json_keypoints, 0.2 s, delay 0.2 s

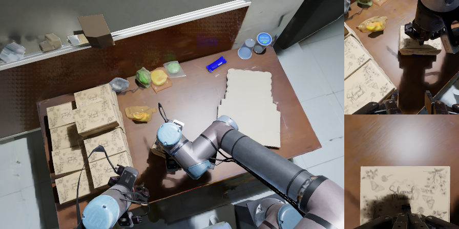R 382 22 84, 0 0 -100, -67 -75 0, 0. L 283 179 229, 22 -20 -96, -67 -74 0, 45. Camera 215 66 1146, 28 -9 -95, -30 -96 0
{"right": {"points": [382.0, 22.3, 204.4, 388.5, 29.2, 84.4, 375.2, 14.3, 84.5]}, "left": {"points": [257.0, 203.2, 343.8, 261.5, 155.5, 229.1, 305.0, 203.4, 229.1]}}

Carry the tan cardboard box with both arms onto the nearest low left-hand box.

{"right": {"points": [390.1, 15.8, 225.4, 397.0, 22.9, 105.3, 383.7, 7.9, 105.4]}, "left": {"points": [257.1, 203.1, 343.9, 261.4, 155.3, 229.2, 305.2, 203.5, 229.2]}}
